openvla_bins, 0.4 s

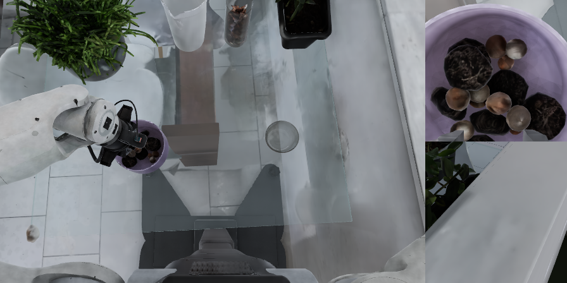R 516 -295 523, -40 -58 71, 87 -49 10, 80. L -220 2 721, 5 21 98, -31 93 -19, 30. Camera 855, 0 -22 -97

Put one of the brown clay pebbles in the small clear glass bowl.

128 128 128 128 128 128 255 135 137 142 130 147 177 95
